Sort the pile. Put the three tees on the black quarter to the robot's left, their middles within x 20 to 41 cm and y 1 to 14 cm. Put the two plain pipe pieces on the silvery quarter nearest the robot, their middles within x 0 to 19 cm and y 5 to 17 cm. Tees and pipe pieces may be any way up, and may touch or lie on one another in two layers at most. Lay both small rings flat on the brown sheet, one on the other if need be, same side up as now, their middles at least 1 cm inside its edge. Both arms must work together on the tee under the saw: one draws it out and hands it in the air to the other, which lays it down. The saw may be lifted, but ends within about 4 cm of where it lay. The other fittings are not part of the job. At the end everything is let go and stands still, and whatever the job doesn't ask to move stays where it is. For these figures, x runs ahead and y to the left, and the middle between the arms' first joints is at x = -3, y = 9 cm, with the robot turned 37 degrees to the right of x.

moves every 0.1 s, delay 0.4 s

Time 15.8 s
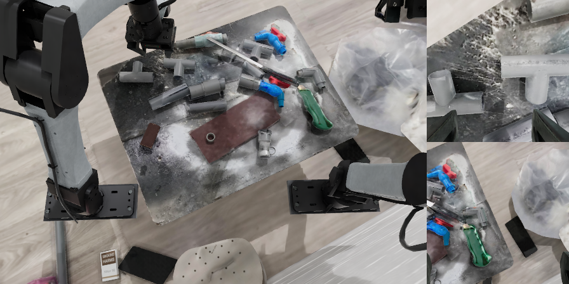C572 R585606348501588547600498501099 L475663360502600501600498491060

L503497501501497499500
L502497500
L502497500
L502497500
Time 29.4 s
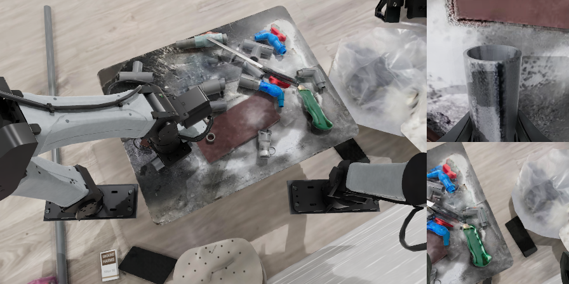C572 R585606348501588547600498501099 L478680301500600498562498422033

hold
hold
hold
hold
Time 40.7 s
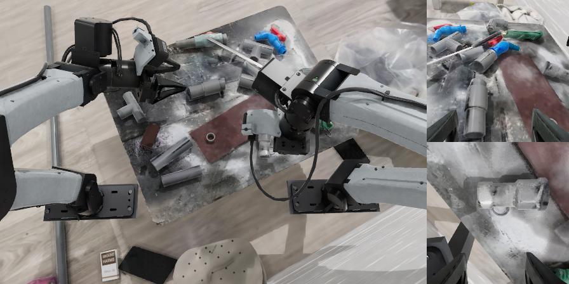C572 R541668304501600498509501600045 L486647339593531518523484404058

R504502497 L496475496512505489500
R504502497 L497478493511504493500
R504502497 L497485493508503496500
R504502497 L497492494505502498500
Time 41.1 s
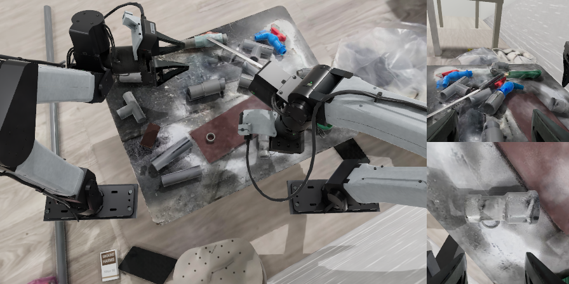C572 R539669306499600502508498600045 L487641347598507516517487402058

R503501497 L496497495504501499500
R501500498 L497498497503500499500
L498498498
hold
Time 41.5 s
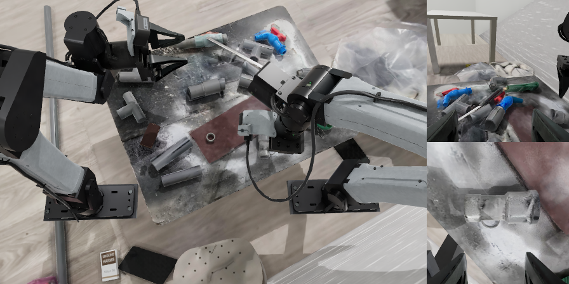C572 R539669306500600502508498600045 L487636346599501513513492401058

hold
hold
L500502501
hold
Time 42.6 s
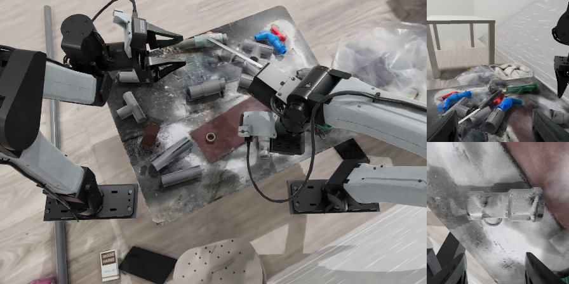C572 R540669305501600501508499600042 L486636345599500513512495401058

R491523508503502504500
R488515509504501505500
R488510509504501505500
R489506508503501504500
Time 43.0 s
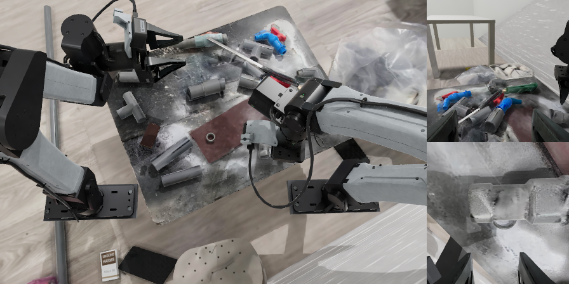C572 R543679302505600498512502599036 L486636345599500513512495401058

R492506505502500503500
R494505503
R496503503
R496501502
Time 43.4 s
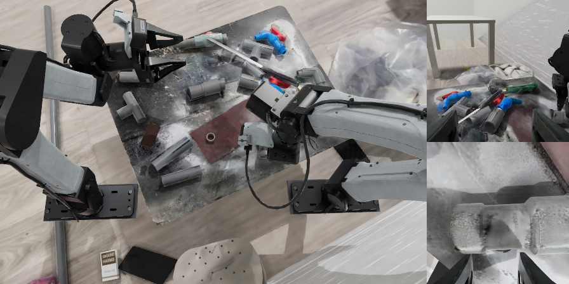C572 R541683304503600500513500599036 L486636345599500513512495401058

R497501502
R497501502
R497501502
R498501501
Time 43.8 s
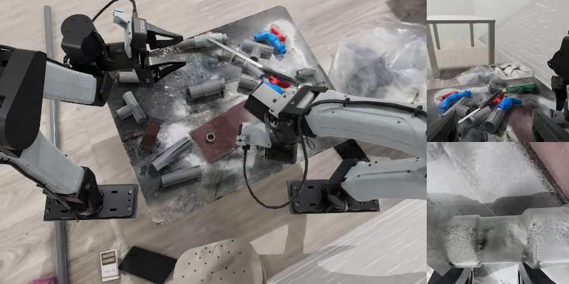C572 R541684304502600500513500599036 L486636345599500513512495401058

hold
hold
hold
hold
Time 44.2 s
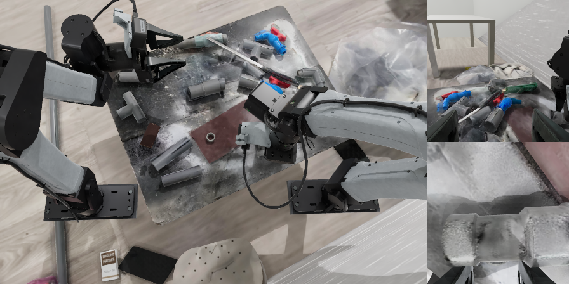C572 R540684305501600501513499599036 L486636345599500513512495401058

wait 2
R498500500
R497500500
R497500500
R497500500
R497500501
R497499501
R498499501
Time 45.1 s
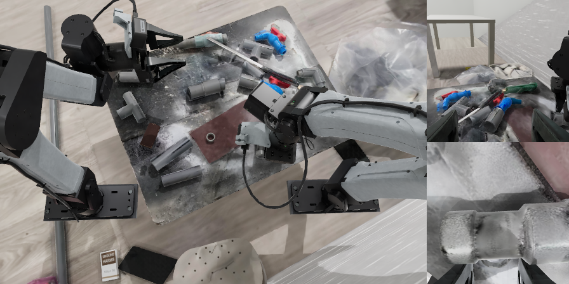C572 R540684304501600501513499599036 L486636345599500513512495401058

R498499501
R498499501
R498499501
R498499501
R499499501
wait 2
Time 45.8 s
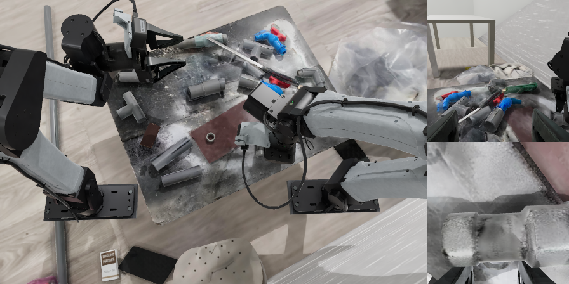C572 R540684304501600501513499599036 L486636345599500513512495401058

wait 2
R499499501500500500474
R499499501500500500474
R500500500500500500487
R501501499500500500490
R502501499500500500490
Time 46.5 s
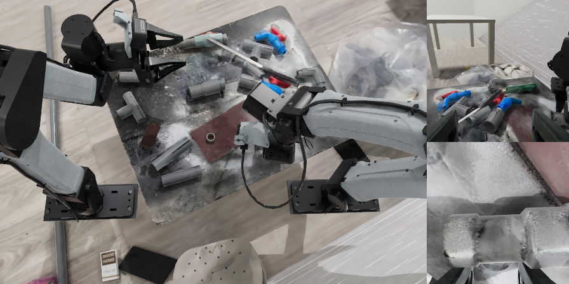C572 R539684305501600501513499599023 L486636345599500513512495401058

R502501499500500500490
R502501499
hold
hold
R501501499
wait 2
R504493499
R506485499
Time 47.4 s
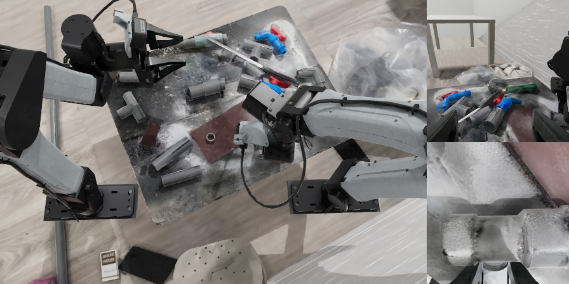C572 R539684305501600501513499599021 L486636345599500513512495401058

R505467499
R505452500
R496450519499503498490
R492456536498506497490
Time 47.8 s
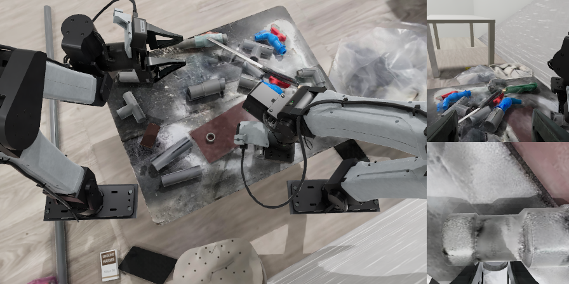C572 R539683305499600502513498599021 L486636345599500513512495401058

R490476551496509496490
R488492558496509496490
R491515545497506497490
R492532532498503498490
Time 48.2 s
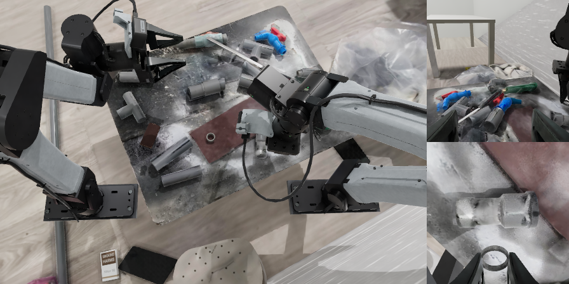C572 R536668311497600504517496598021 L486636345599500513512495401058

R496537516
R497537510
R498532507
R498530507
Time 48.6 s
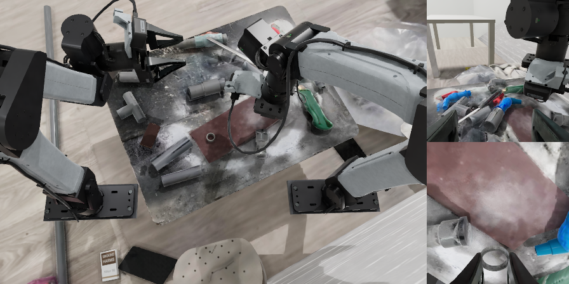C572 R533670326501600501527499596021 L486636345599500513512495401058

R498520507
R498511506
R499505506
R500504504
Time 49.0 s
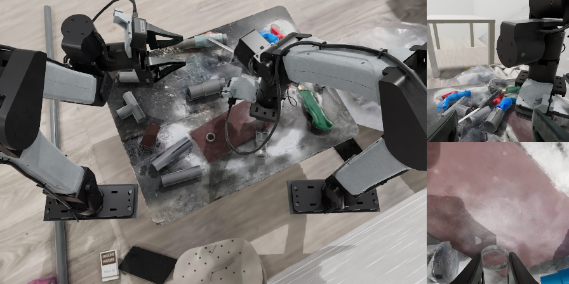C572 R533680327501600500527500596021 L486636345599500513512495401058

R501504502
R502504501
R502504501499500499523
R501503501499500499523
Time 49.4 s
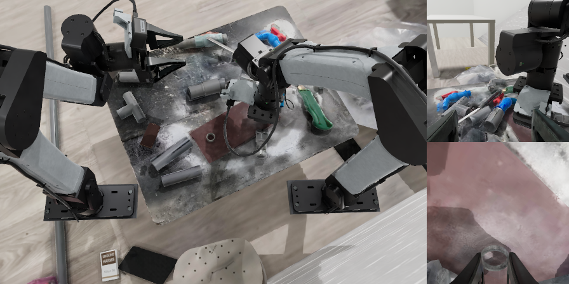C572 R532682328500600501527499596021 L486636345599500513512495401058

R500501501500500499516
hold
hold
hold
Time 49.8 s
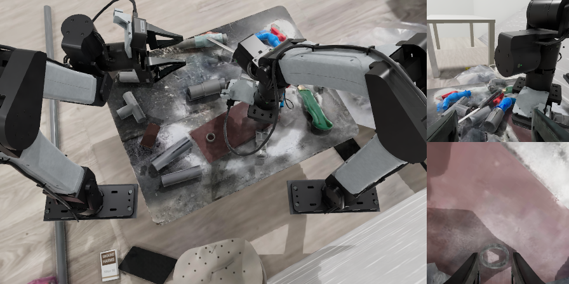C572 R532684328501600500527499596042 L486636345599500513512495401058

hold
hold
hold
hold
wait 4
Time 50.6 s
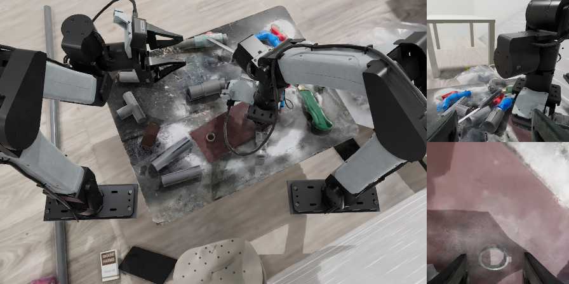C572 R532684329501600501527499596042 L486636345599500513512495401058

R500480500
R500460500
R499443513
R500434523
R501454543498501499505
R504479556496501498505
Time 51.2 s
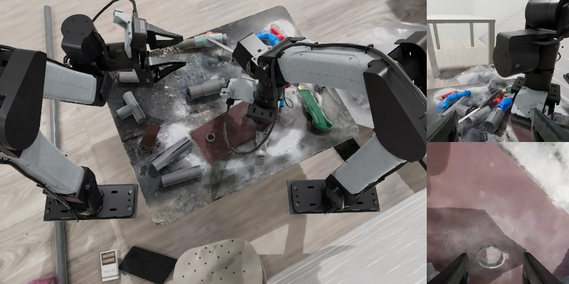C572 R531680330501600501527499596042 L486636345599500513512495401058

R505502564493500496506
R503510566492499496500
R499505569495498498505
R497502571496498499500
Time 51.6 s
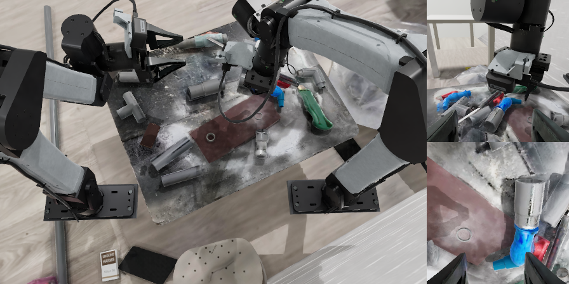C572 R527661347497600507530494595047 L486636345599500513513495401058

R499512552496498499500
R503524532494498498500
R506523504492498497500
R505514496493498498500
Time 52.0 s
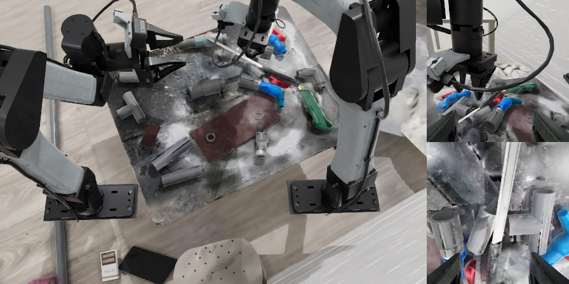C572 R525663374499600506532495595053 L486636345599500513513495401058

R504504494496498499500
R503500497
R502501497
R502501497
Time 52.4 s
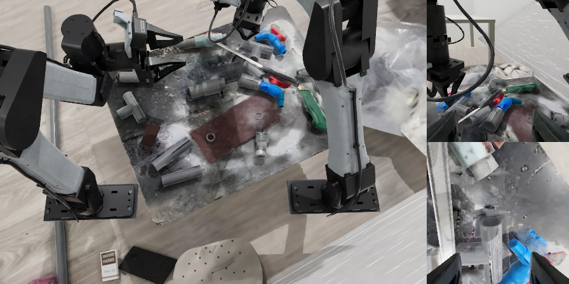C572 R524670383501600502531497595053 L486636345599500513513495401058

R502501498
R502501499
hold
hold
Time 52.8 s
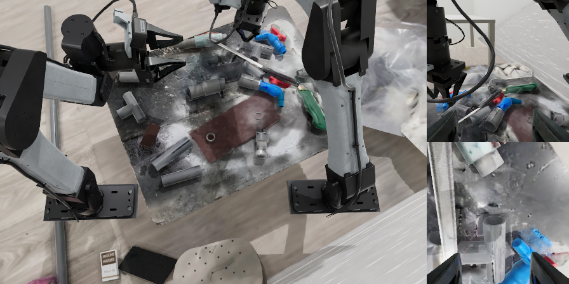C572 R525669383501600502530498595053 L486636345599500513513495401058

hold
hold
hold
hold
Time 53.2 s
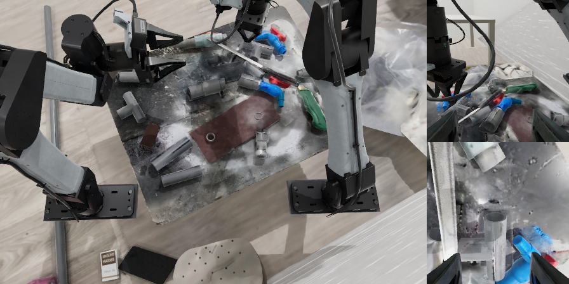C572 R526669382501600501530499595053 L486636345599500513513495401058

hold
R499512499500500500492
R499522498500501500492
R499529497499500500493
R499529499
R497526503
R497525503
R498519502
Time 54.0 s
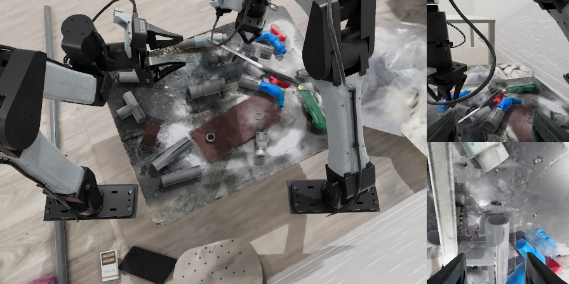C572 R526674381502600498530501595045 L486636345599500513513495401058

R498513501
R498507501
R499505500
R499505498
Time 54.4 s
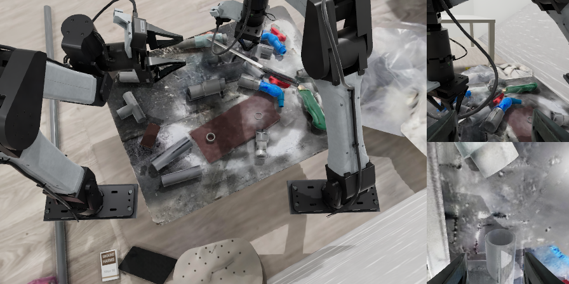C572 R526680381501600499530501595043 L486636345599500513513495401058

R500505498
R500503498
hold
hold
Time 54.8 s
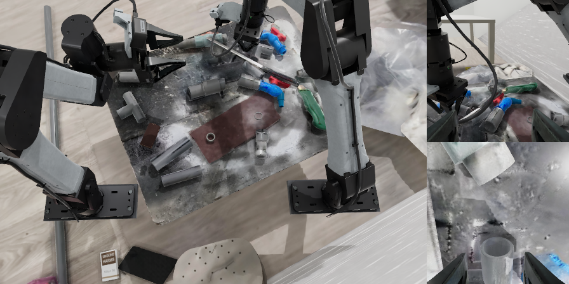C572 R525681382501600500530500595043 L486636345599500513513495401058

R499499499501501500460
R499499500501501500460
R500498500501501500478
R501498500500501500478
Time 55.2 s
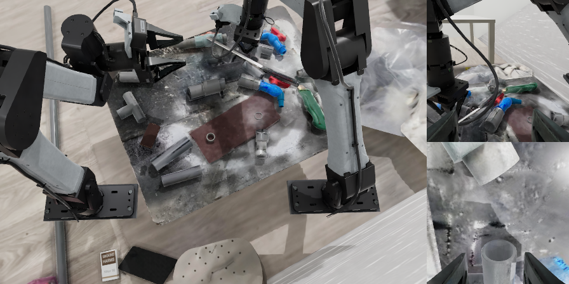C572 R526682382501600500530500595043 L486636345599500513513495401058

R501498500500501500478
hold
hold
hold
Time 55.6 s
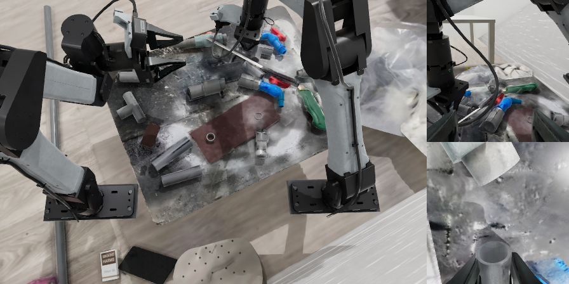C572 R526683382501600500530500595024 L486636345599500513513495401058

hold
hold
hold
hold
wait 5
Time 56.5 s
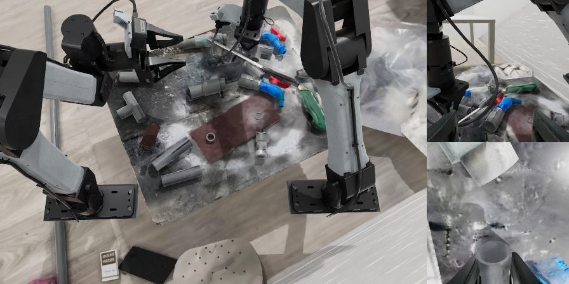C572 R526683382501600500531500595024 L486636345599500513513495401058

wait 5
R498493504
R496488507
R496475508
R497467507
R499458498501499504490
R501450490503498509490
R493446475505493522490
R484436470510489535490
